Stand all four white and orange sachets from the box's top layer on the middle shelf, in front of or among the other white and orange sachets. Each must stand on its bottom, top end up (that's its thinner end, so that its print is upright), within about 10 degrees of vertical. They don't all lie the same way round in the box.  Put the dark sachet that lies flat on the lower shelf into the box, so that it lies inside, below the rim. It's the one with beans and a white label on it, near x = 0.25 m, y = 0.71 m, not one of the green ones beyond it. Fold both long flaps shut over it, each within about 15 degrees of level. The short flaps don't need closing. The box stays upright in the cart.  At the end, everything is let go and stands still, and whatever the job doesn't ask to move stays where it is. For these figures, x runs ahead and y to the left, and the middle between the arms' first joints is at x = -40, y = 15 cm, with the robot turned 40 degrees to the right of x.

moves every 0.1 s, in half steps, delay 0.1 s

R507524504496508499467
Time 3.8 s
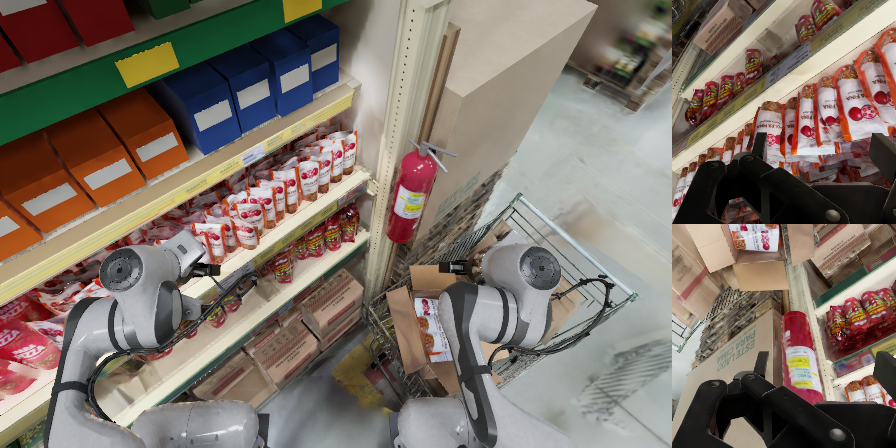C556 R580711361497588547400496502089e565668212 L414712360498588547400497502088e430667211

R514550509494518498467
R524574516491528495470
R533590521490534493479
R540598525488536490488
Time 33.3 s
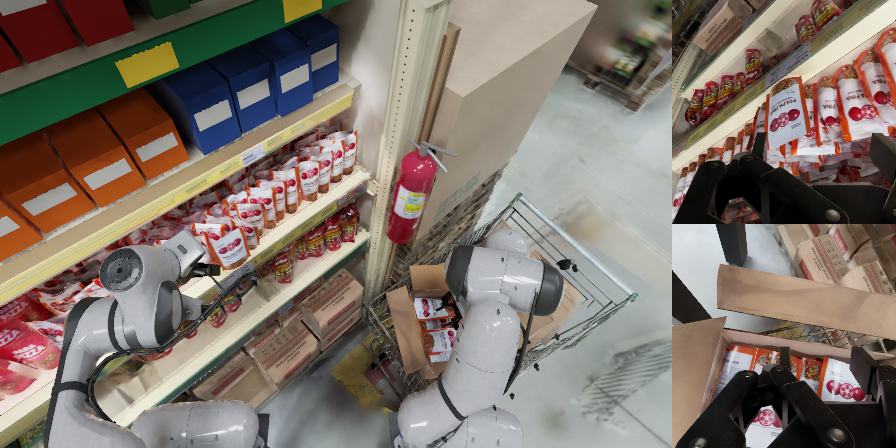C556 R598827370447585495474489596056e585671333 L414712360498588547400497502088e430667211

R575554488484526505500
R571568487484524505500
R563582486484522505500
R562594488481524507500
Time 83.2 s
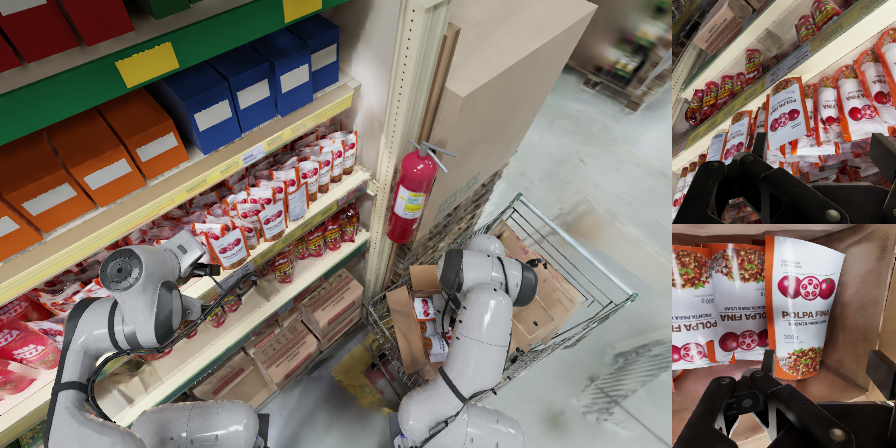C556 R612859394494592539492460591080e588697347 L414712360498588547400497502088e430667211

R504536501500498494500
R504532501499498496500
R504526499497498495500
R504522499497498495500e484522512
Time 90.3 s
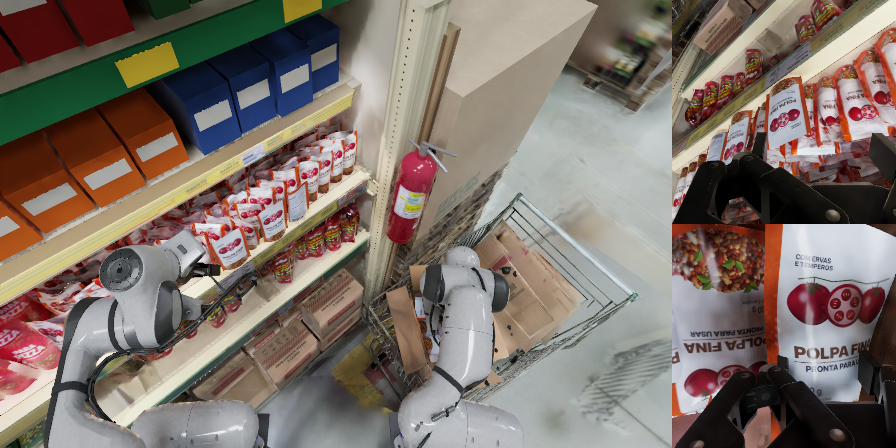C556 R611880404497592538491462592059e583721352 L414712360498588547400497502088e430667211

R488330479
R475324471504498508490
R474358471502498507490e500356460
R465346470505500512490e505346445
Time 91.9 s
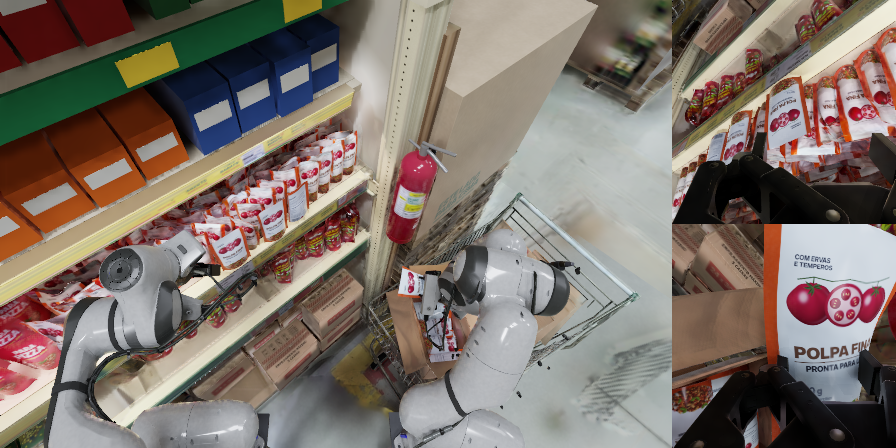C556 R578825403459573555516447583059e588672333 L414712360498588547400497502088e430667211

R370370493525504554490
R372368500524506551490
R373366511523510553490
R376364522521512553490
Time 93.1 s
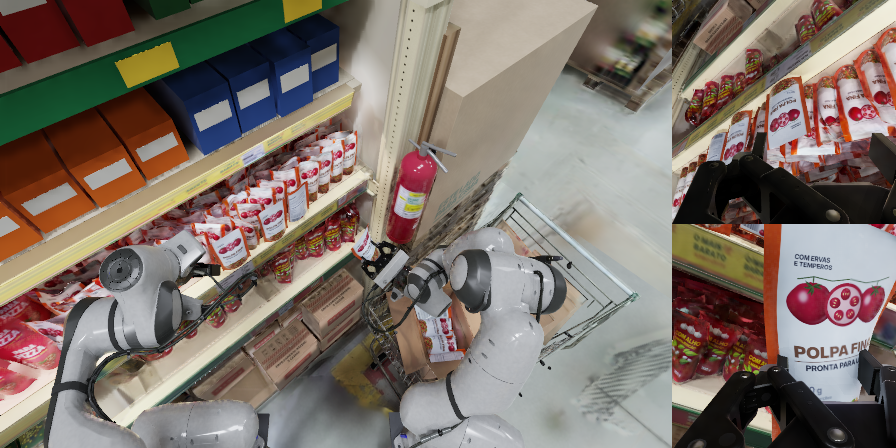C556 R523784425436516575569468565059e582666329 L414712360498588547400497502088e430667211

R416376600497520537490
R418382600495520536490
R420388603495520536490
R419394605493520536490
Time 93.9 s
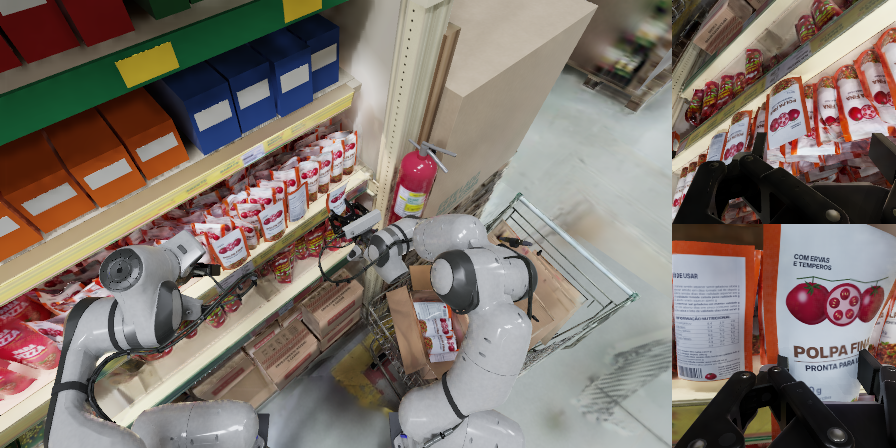C556 R499760454447502585585498553059e573669334 L414712360498588547400497502088e430667211

R462478568500508506490
R465484566501506504490
R465484566e496546532
R470482556e500540527
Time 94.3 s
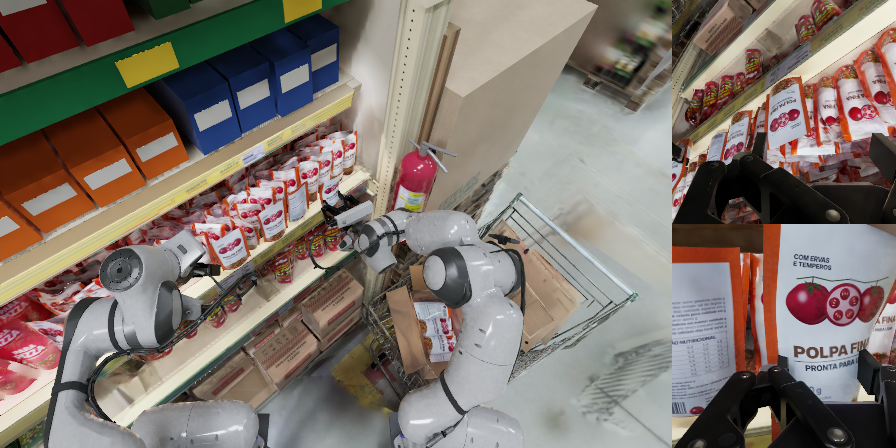C556 R494761463448502586586502552059e572675339 L414712360498588547400497502088e430667211

R476488545504504499490
R480492536507502498490
R483492528508502496490
R483486520508500496490
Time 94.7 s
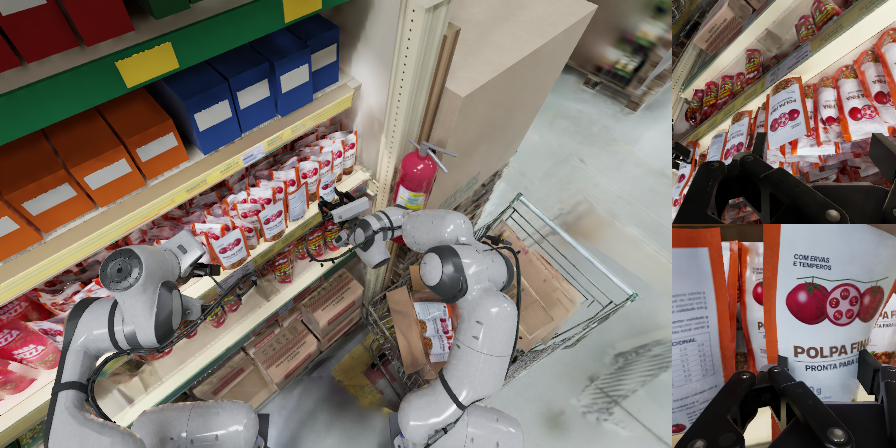C556 R492764468449502586586504551059e571681343 L414712360498588547400497502088e430667211

R486488512506500494490
R487492507506500494490e513514506
R489498503506500494490e517516507
R491504501504500495490
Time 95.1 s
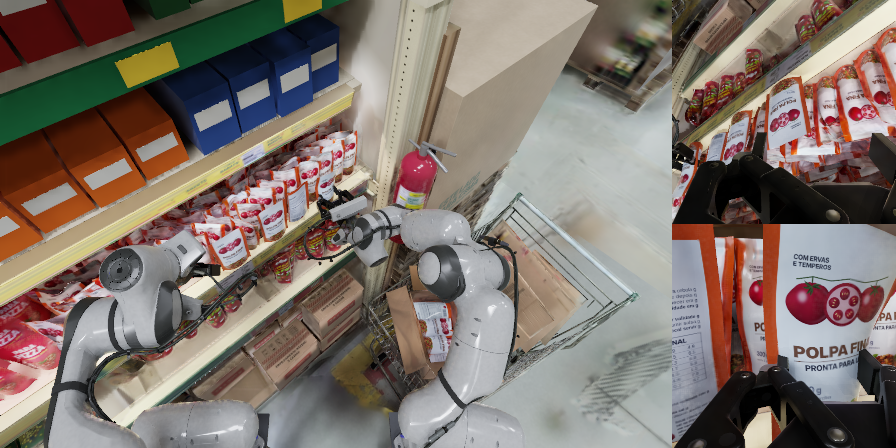C556 R491764470450500586586502550059e571684345 L414712360498588547400497502088e430667211

R494510500
R497510497
R497510495
R498510493
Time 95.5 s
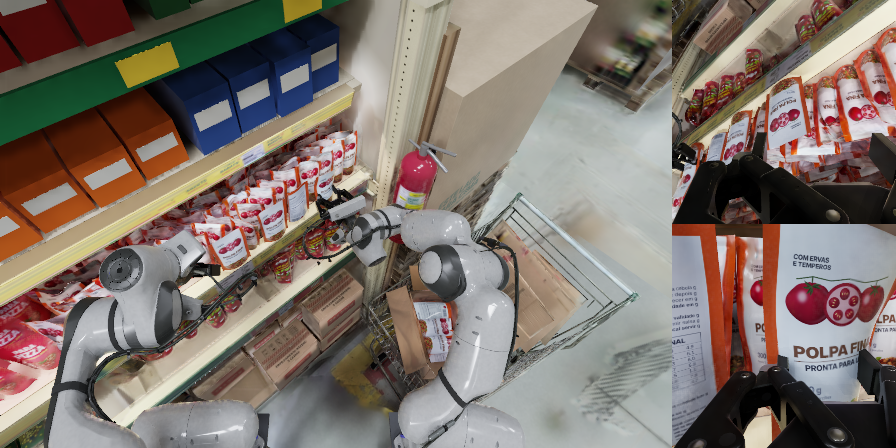C556 R490764471450499586586502550059e572685345 L414712360498588547400497502088e430667211

R498508493
R498508493
R498508493
R498508493
R499508491
R499508491501500496521 L494508492497492497500
R500508492501500496521 L488516486494484494500
R514502469501500496521 L477528472487470489500
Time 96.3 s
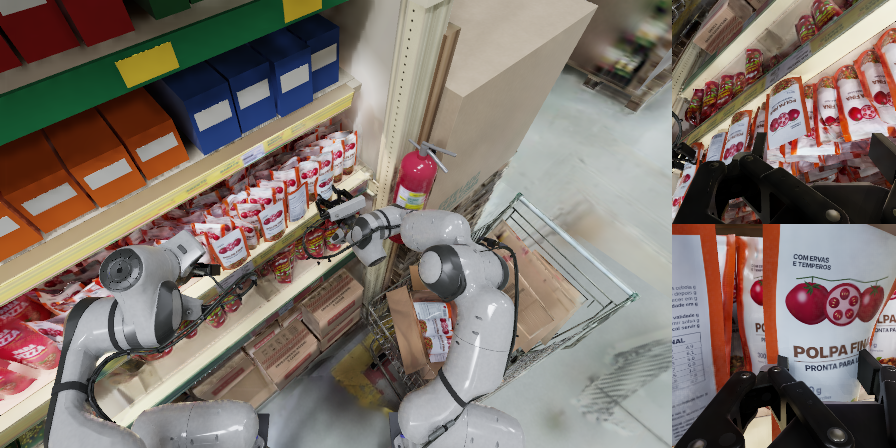C556 R490765471450500586586502550065e572686345 L413712360498588547400498500088e431667211

R527492448501500496515 L468540461481460486500
R537474423502496492515e554444460 L466542460479460485500
R543458404505492491508e557422446 L470540463481462486500
R547448391505488489507 L475538467483464486500
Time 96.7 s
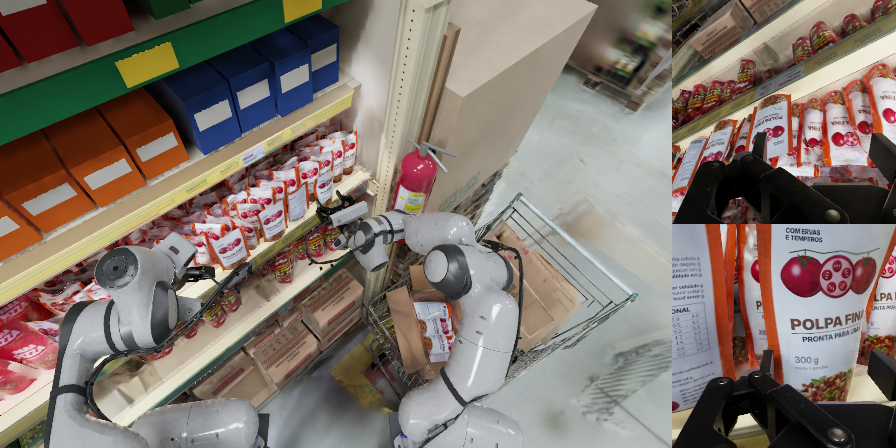C556 R493769466449502586586503551085e576685345 L409716355497592540401504484088e434667211

R538448407505490489500 L485530474487472489500
R522454396504480480500 L482534471485468489500
R508460387504470474500 L478538464481462486500
R501466402501472477500 L480534469485468489500
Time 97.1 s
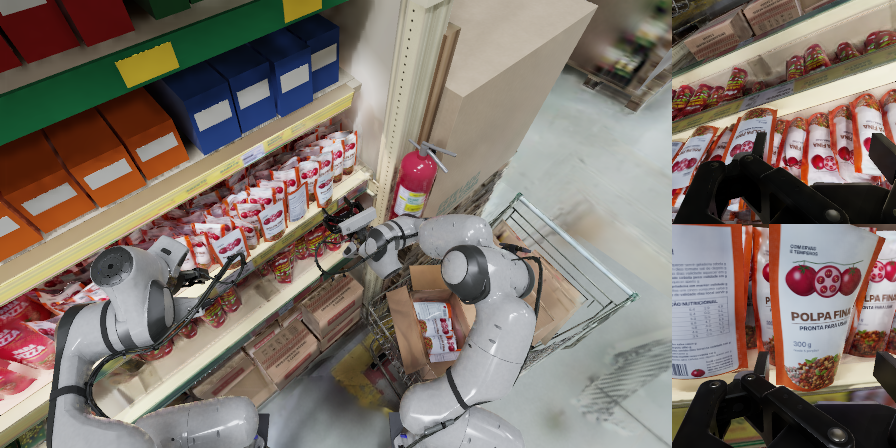C556 R498767456444504583583498556089e582678340 L406721351497594533405508469088e437666213

R502474400498470472500 L477536466483464486500
R501478398497466470500 L476540463480460483500
R499482389496460465500 L471546458477454480500
R501484383495458463500 L468550454477450480500
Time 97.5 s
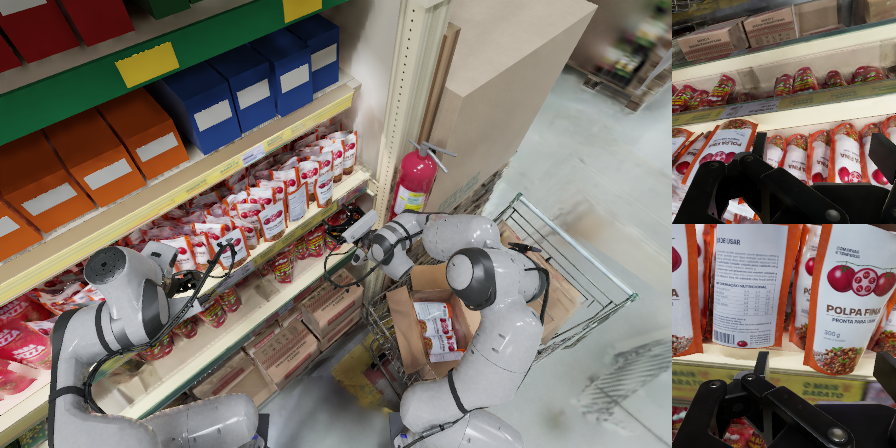C556 R496767443431514571570488571089e582670333 L401726345499597523415511449088e442664216

R502488381494458460500 L466550454475450480500
R500490379494458460500 L466548454475450480500
R499496376492458458500 L464548453477448478500
R499500376492458458500 L464548453478448476500
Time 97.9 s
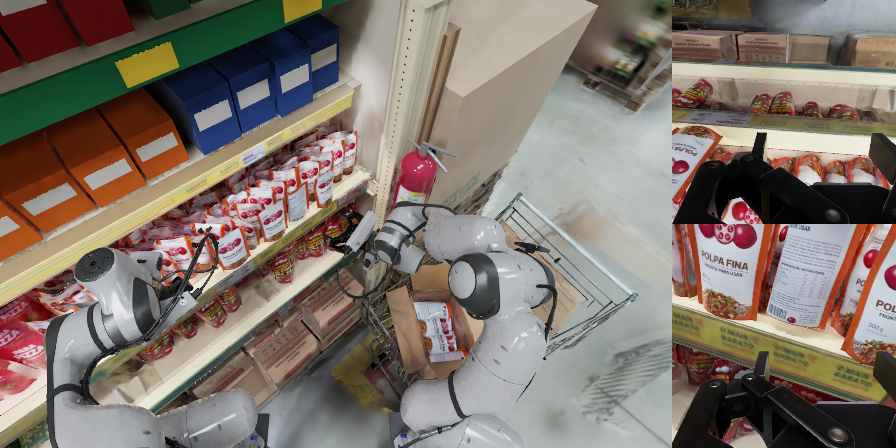C556 R495767432421527556552480583089e580664328 L397733339502599514429511431088e446660221

R499504376490460457500 L462548453479448474500
R499508376490460457500 L463550451479448474500
R497514375489462455500 L461550450481448475500
R495520375489462455500 L461552452481448473500
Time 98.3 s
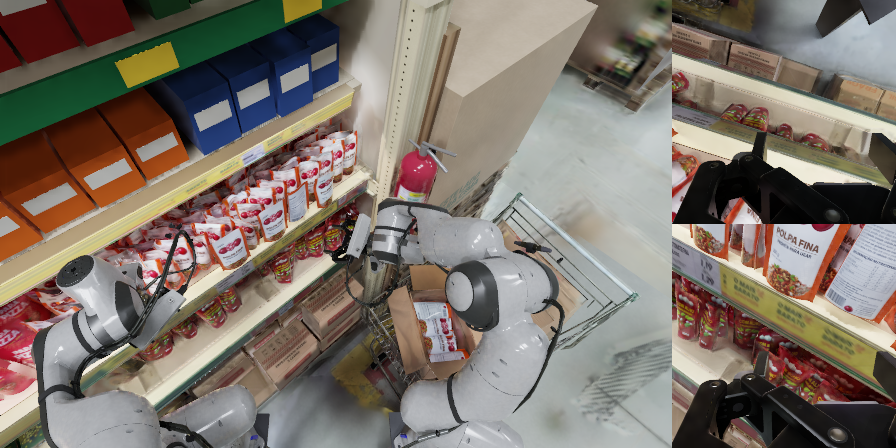C556 R493770416418546534525476594089e575657321 L390742331511599504453509412088e447655229

R493524376490464453500 L459552450484448472500
R493526376488464452500 L457554449484448472500
R493530376488466452500 L454556446486448472500
R495532377488466452500 L452556447487448473500
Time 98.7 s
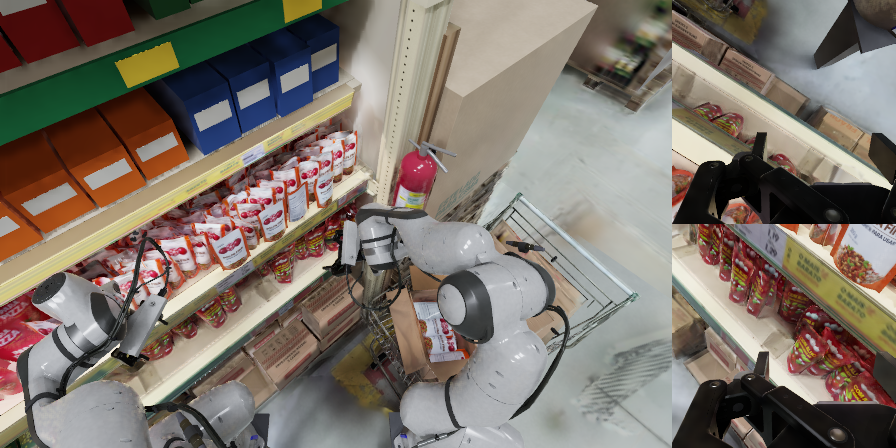C556 R489775402424564515501479598089e570653316 L384750322523597501478506403088e446650237

R497534382488468452500 L448558450491448474500
R502534385488468452500 L443558453493448477500
R511524411493478462500 L453544469495460484500
R512522414492478464500 L451546468497460484500
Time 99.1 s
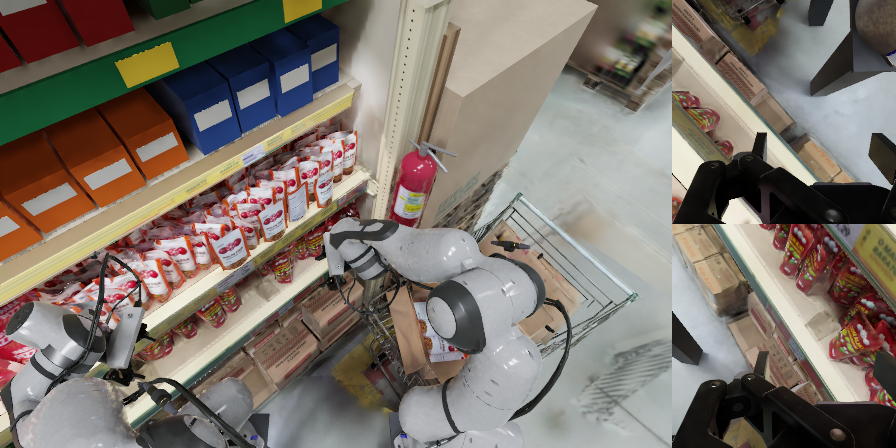C556 R485779389436577500483486597089e565651313 L379758315533594503500503400088e442647243

R515526412493476462500 L448548467498458485500
R516522421493480468500 L453542471500464487500
R507534418492482470500 L450546465502464488500
R502548419492482472500 L446548464502464488500
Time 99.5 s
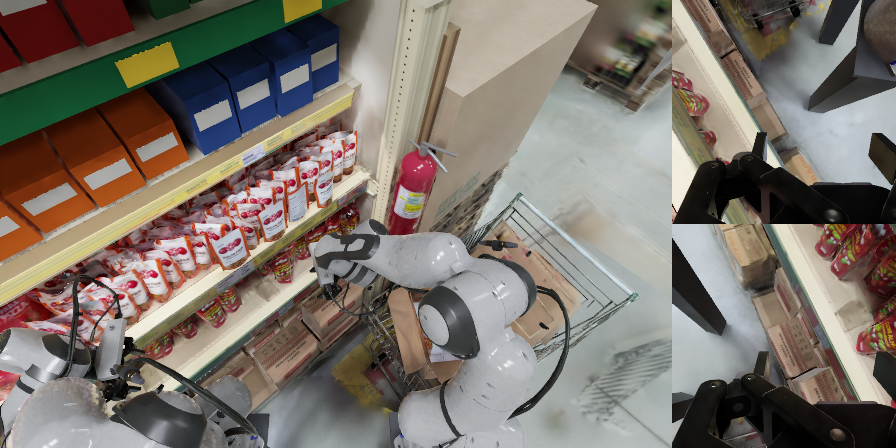C556 R483784381448585491470492595089e561651312 L373764309539591509518502402088e437644250

R501556423491484474500 L446548464504464489500
R498560439493488481500 L442554459504464489500
R497562457495494488500 L437558453505462489500
R501556469498498493500 L440554456505466489500
